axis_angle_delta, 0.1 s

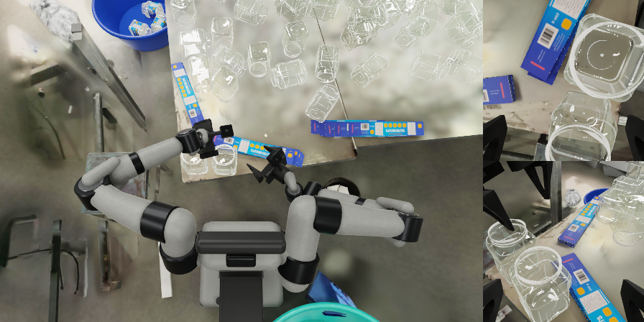R 323 -58 268, 64 73 -26, 75 -66 0, 89. L 396 117 234, 23 -20 -95, -96 -22 -19, 88. Camera -33 -3 1320, 31 0 -95, 0 -100 0

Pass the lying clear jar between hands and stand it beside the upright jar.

right position: 0.0 0.0 0.0; rotation: 0.16 0.12 0.98 0.1; gripper: 9.0
left position: -0.2 -0.2 0.1; rotation: -0.59 0.79 -0.16 0.8; gripper: 9.0
